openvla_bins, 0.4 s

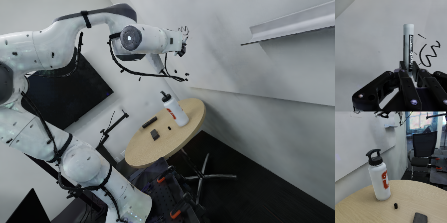R 67 -311 773, 51 -28 81, -58 -81 9, 16. Camera 546, -56 -76 -34

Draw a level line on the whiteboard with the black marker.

127 129 130 125 127 128 1
